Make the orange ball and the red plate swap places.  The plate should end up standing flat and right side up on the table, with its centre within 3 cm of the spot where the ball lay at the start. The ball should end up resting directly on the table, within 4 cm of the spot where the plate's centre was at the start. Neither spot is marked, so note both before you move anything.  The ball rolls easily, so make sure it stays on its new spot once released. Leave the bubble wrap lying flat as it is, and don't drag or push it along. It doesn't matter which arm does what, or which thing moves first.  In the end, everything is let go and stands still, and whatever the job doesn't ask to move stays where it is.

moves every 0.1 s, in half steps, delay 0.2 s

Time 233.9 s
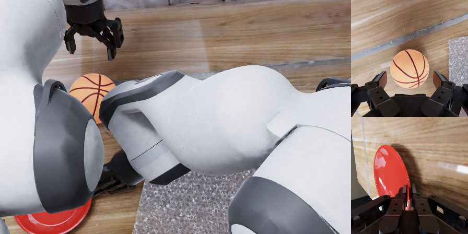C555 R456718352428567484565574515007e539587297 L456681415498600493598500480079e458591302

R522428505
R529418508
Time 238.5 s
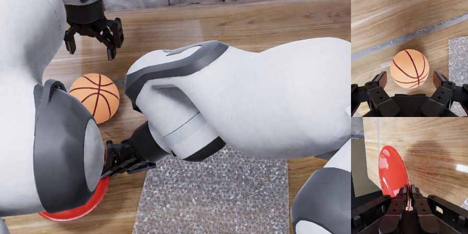C555 R467699354427566484565575514005e550575291 L456681415498600493598500480079e458591302

R494504497
R494504497
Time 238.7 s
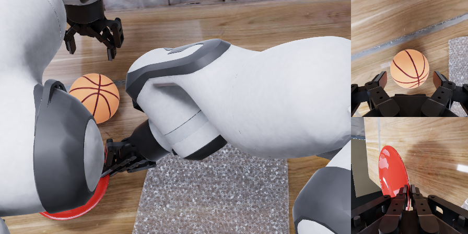C555 R467699354427566484564575514005e550575291 L456681415498600493598500480079e458591302

R494504497
R494504497
R494504497
R494504499
R496504499
R496504501
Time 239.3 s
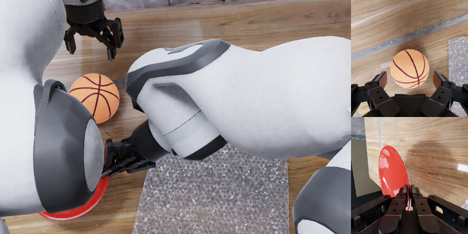C555 R466699354426566483564575514005e550575291 L456681415498600493598500480079e458591302

R498504502
R498504502
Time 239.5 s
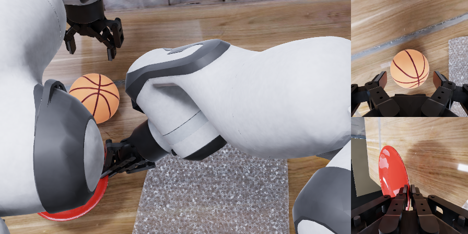C555 R466699354426566483564575514005e550575291 L456682415498600493598500480079e458591303

R519504507 L504520515498500500500
R543504510500502500495 L506540529496500501500
R565504511 L510564542494500501500
R579500511502502500495 L513584554492500501500
R578494509 L513588554492500503500
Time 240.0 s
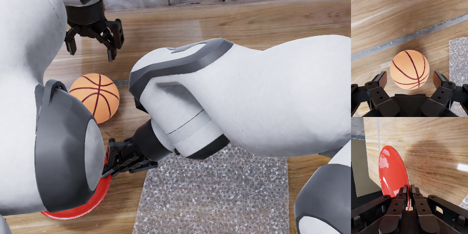C555 R470700355427566484565575512005e551574292 L457684417499600493598500480079e458594304

R582490508504502503495 L512594546493500503500
R582488506 L507594535495500503500
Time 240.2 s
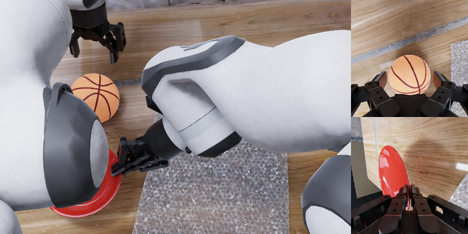C555 R476701356427566484565575511005e553574292 L457691419499600491598499479079e458600308

R574490502 L504582527
R582490504504500503495 L501582518
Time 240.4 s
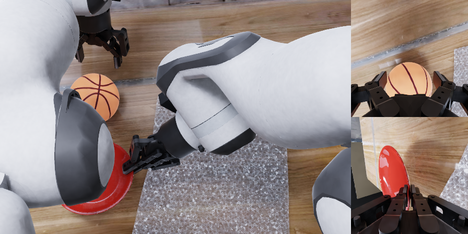C555 R481700357426566485565575510005e556573292 L458698421499599490598499479079e458606311

R588492504 L500582516
R572492504 L498564514
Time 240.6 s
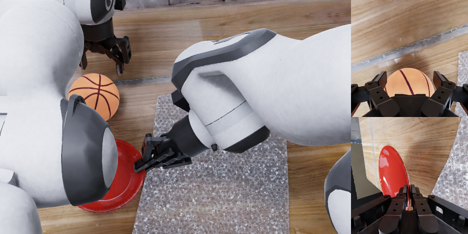C555 R487700358426566485565575509005e558572292 L459705422499599489598498479079e459611313

R578492507506500501495 L497548504
R582490508506502501495 L495530495
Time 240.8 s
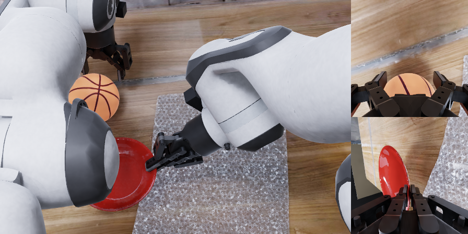C555 R493700359426566486565575509005e560571292 L459711422500599488598498479079e459614314

R566490505 L493516493
R574490508 L489508478497500506500
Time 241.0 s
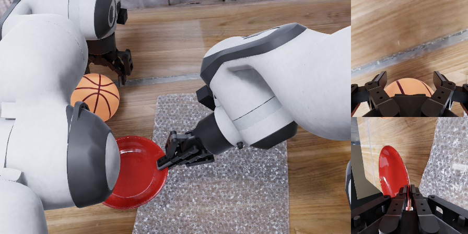C555 R498700360426566487565575508005e562570292 L459714422500599489598498479079e459615314

R579492513504500503495 L487502466495500505500
R567492513 L489496466497500506500
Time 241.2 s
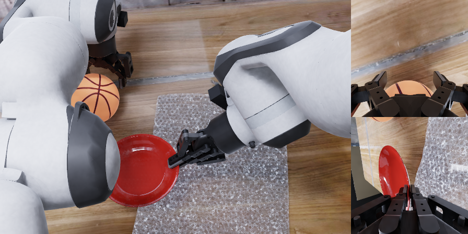C555 R504700361426566488566575508005e564569292 L459715421500599489598498479079e458615314

R572494520506502503495 L486492456495500505500
R577496527506502501495 L484490445491500505500
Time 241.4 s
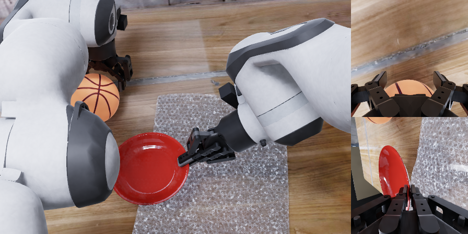C555 R509700362426566488566575507005e566569292 L458716420499599488598498479079e458614314

R561496523 L485490449491500505500
R564496533506502501495 L481492437489500507500
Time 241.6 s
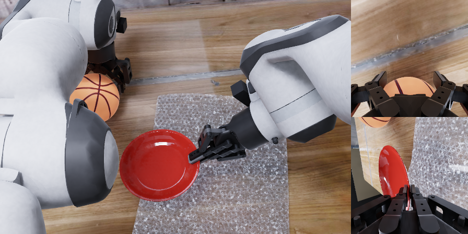C555 R514700364426566489566575506005e567569293 L458716417499599487598498479079e458612313

R564498545506502503495 L480494426489500507500
R550498543 L481494435491500507500
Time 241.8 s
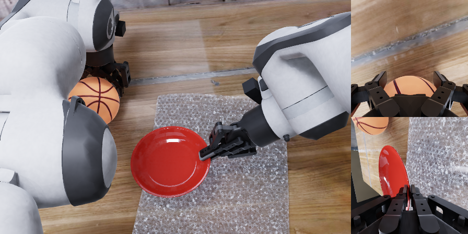C555 R519700365426566490566575505005e569569293 L457716414499599485598498479079e458609312

R544502563504502503495 L479492422493500505500
R537510580504502501495 L476490412493500505500
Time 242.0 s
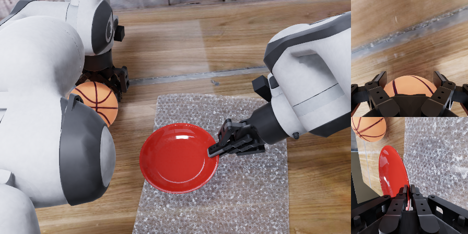C555 R524699368425566491566575505005e570569294 L456717410498598482598499479079e458606311

R524516572 L479488422495500503500
R510522584502502498495 L476486412
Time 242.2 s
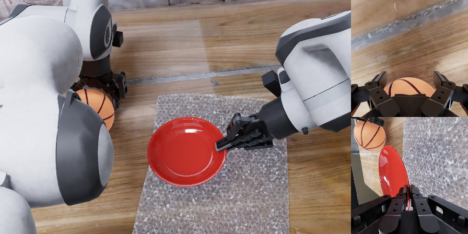C555 R527698371424565493565576504005e571569295 L455717405497598481598499479079e458603309

R497526592500504498495 L476488402
R491522581 L478490414
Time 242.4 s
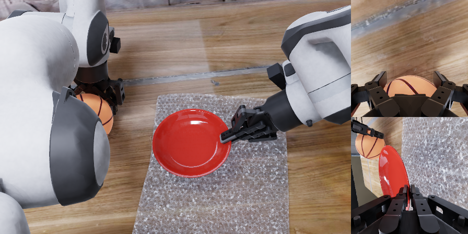C555 R529698376424565494565576504005e571571298 L454717401497598480598499479079e457599307

R470522583500504500495 L478488410
R454522584500506500495 L477486408
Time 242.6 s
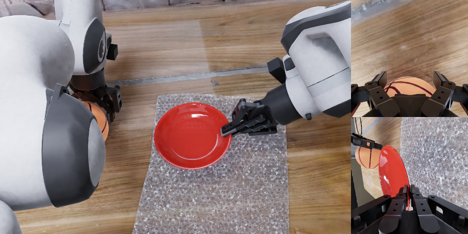C555 R528699381425566495566575503005e570573300 L453717395497598480598499479079e457594305

R451520576 L479486420
R433520573502506500495 L478486416
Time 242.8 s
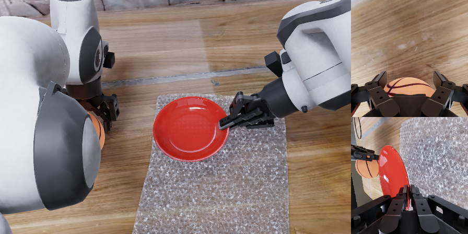C555 R527700385425566495566575503005e569575303 L452718389497598480598499479079e457590302

R419522569504508501495 L478484416
R425522562504508501495 L478486424
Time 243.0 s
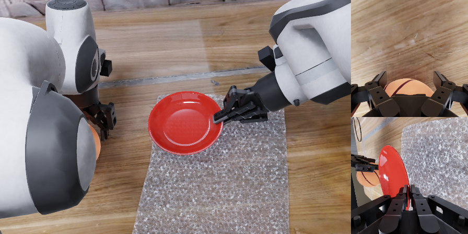C555 R523700389425566495566575502005e568577305 L451718384497598479598499479079e456587299

R415522559504508499495 L478486426
R409522556504508499495 L478486426
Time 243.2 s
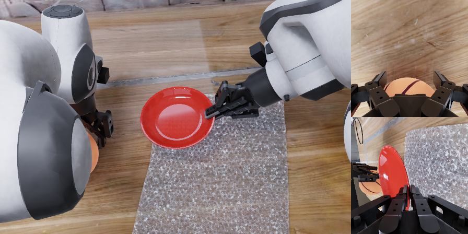C555 R518701392424565496565576501005e566579306 L450717379497598479598499479079e456584297

R416520551504508499495 L481488435
R410520548504508499495 L480488439
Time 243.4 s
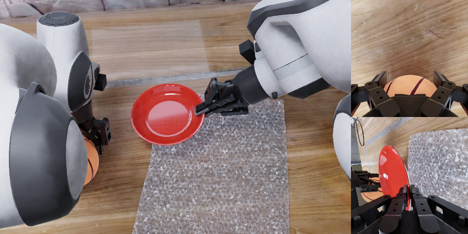C555 R512701394424565497565576500005e564581307 L449717374497598479598499479079e456581294

R406520547504508499495 L480488441
R417520545504508499495 L481488451
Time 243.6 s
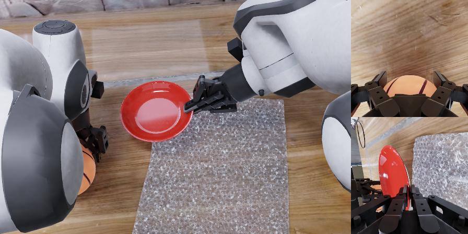C555 R506702396424565497565576500005e562583308 L448717369497598479598499479079e456579292

R411520544504508499495 L480486453
R405520543504508499495 L480486455
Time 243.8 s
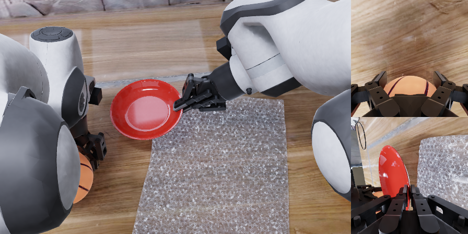C555 R500702397424565498565576500005e560584309 L447717365497598479598499479079e456577290

R413518542504508499495 L483488463
R407518541504508499495 L483488465
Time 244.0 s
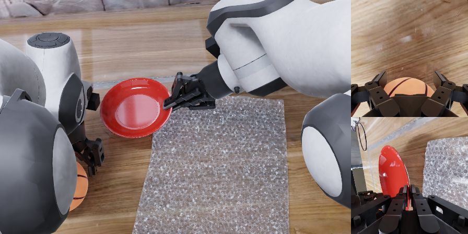C555 R495702398424565498565576499005e558586309 L447717362497598479598499479079e456575288

R403520543504508499495 L484490469
R413518542504508499495 L485490478
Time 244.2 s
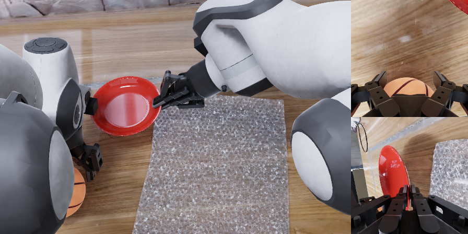C555 R489703399424565499565576499005e556588310 L446717359497598479598499479079e456574287

R411532542504508499495 L483490477
R409542542504508499495 L483488477
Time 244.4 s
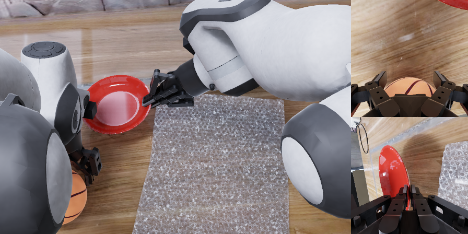C555 R483703401424566499566576498005e554590311 L446717357497598479598499479079e456573286

R430560539504508501495 L484490482
R449574533504508501495 L486490488
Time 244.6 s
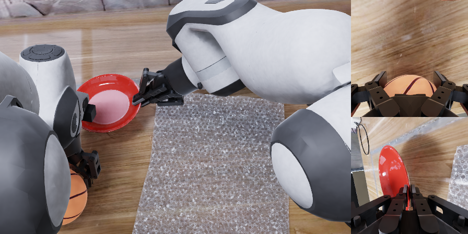C555 R478704402425566499566575497005e551593311 L445717356497598479598499479079e456573285

R469572530504506501495 L490490503
R482562528506506501495 L492488517
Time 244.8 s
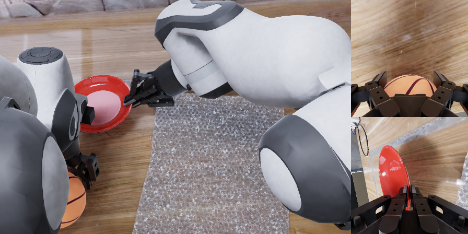C555 R474708402425566500566575497005e550597313 L445717354497598479598499479079e456572284

R484548528508504501495 L494484527
R484536526508504501495 L495478536
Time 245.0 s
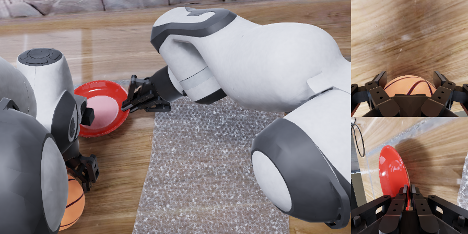C555 R473713403425566500566575495005e548600314 L445716354497598479598499479079e456572284

R482524526510504501495 L497466536
R483514524510502503495 L498456532
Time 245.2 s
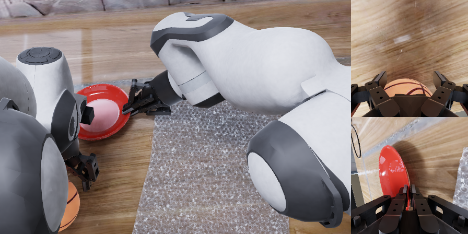C555 R473716403425566500566575495005e548602315 L445716356497598480598499479079e456572284

R483512522510502501517 L499436520
R485510520508502501517 L500420512
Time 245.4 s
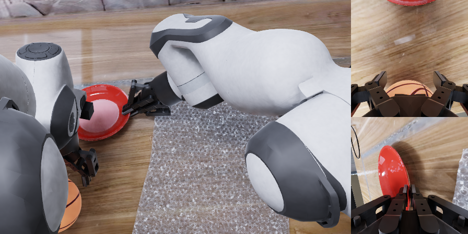C555 R473716403425566500566575495005e548602315 L445714358497598481598499479079e456572284

R489506521508502501515 L501406508
R491504519508502501507 L501398504
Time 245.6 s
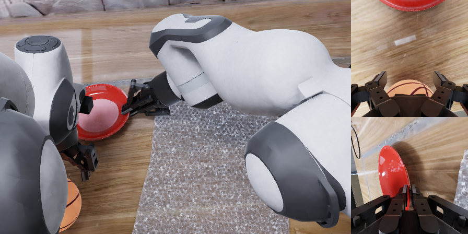C555 R473716404425566500566575495016e548602315 L445710359496598481598500479079e456570282

R501496518508502501500 L502396502
R510490516508502501500 L502396500
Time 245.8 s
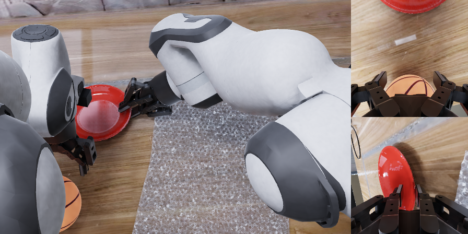C555 R472716404425566500566575495022e548602315 L444704360496598481598500479079e456568279

R524476516508502501500 L504406501
R535462511508502501500 L504416501
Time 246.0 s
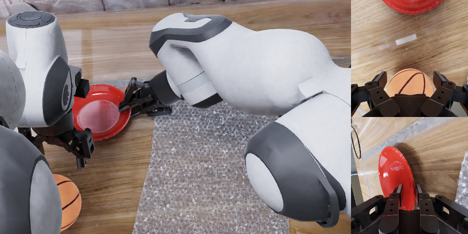C555 R473716404425566501566575495022e548602316 L444697360496598481598500479079e457566275

R542440504506500501500 L504434501
R547426497 L506448501
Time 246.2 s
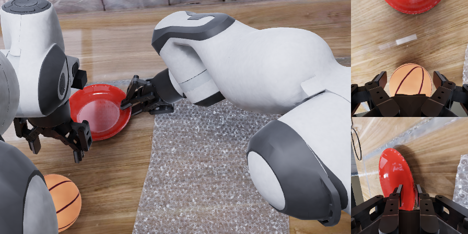C555 R475714406425566502566575495022e549601316 L444691360495598481598501479079e457564272

R536440489 L506466501
R532440486 L506478501
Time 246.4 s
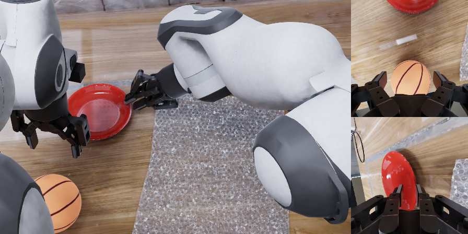C555 R478710407424565503565576495022e551598315 L444687360495598482598501479079e457563270

R529446482 L506484503
R527452484 L506486503
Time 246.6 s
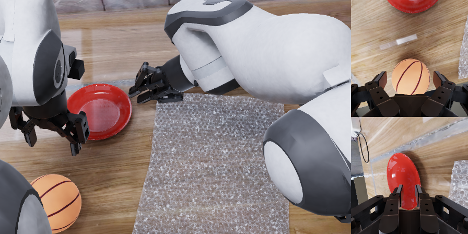C555 R480704408424565503565576496022e553595314 L444686360495598482598501479079e457563269

R525456483 L505488505
R522462487 L503490505
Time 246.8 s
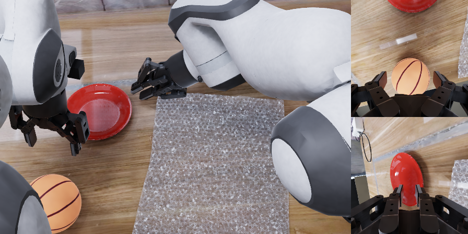C555 R481701407424565503565576497022e554592312 L444685359495598481598501479079e457563269

R518472486 L504492503
R516478488 L503494505
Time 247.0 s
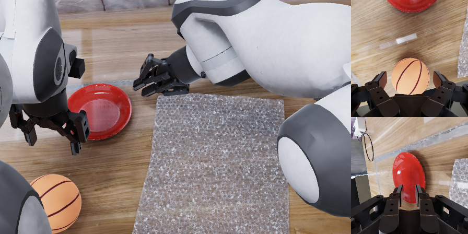C555 R483698407424565503565576497022e555590311 L444685359495598480598501478079e458563269

R514482490 L502496502
R514482490
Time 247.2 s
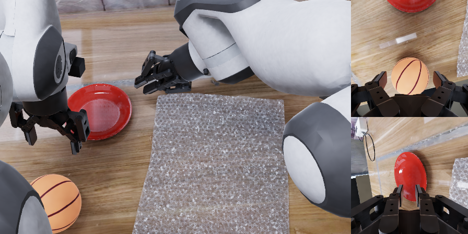C555 R484696407424565503565576497022e555589310 L445684360495598480598500479079e458563269

R513482492
R513480492
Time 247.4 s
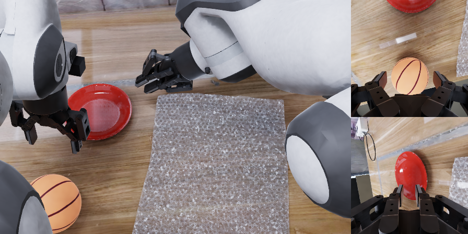C555 R484695406424565503565576497022e556588310 L445684360495598480598500479079e458563269

R513482492
R511486491
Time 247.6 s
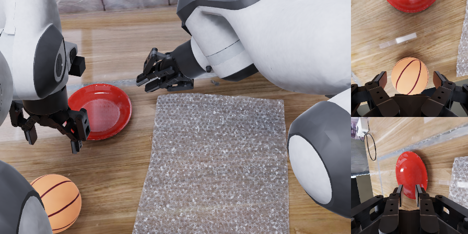C555 R485693406424565503565576497022e556587309 L445684360495598480598500479079e458563269

R509492493
R507496493
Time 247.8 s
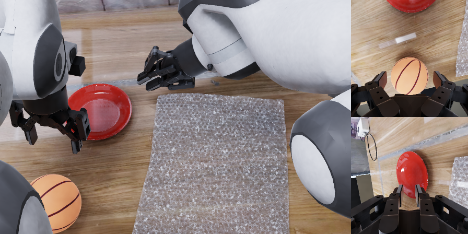C555 R485692406424565503565576497022e557586309 L445684360496598480598500479079e458563269

R505500493
R505500493
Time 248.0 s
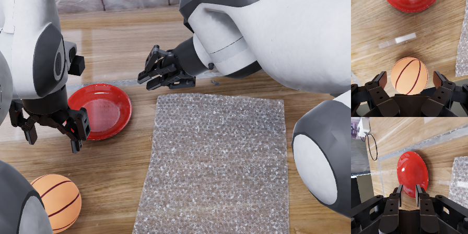C555 R485692406424565503565576497022e557586309 L445684360496598480598500479079e458563269

R505498495
R505498495
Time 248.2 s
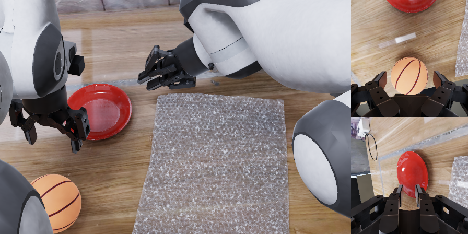C555 R486692406424565503565576497022e557586309 L445684360496598480598500479079e458563269

R505498495
R505498495
R505498495
R503498494
R503498494
R503498496
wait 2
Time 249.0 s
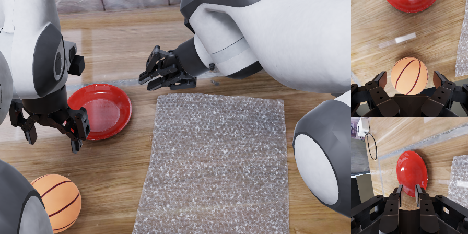C555 R486692406424565503565576497022e557585308 L445684360496598480598500479079e458563269

hold
hold
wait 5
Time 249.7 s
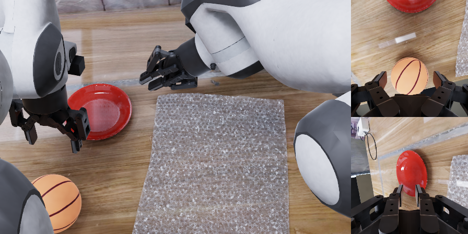C555 R486692405424565503565576497022e557585308 L445684360496598480598500479079e458563269

hold
hold
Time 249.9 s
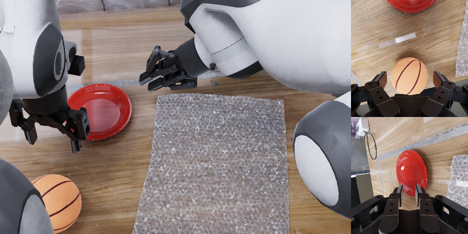C555 R486692405425566503566575497022e557585308 L445684360496598480598500479079e458563269

hold
hold
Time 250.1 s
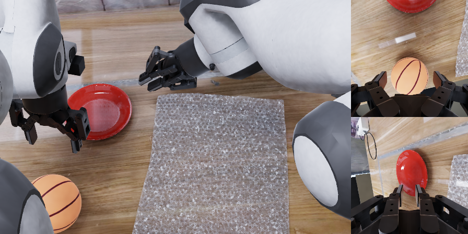C555 R486692405425566503566575497022e557585308 L445684360496598480598500479079e458563269

hold
hold
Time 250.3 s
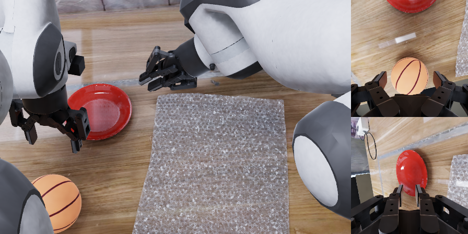C555 R486692405425566503566575497022e557585308 L445684360496598480598500479079e458563269

hold
hold
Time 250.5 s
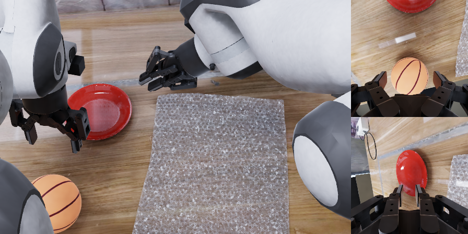C555 R486692405425566503566575497022e557585308 L445684360496598480598500479079e458563269

hold
hold
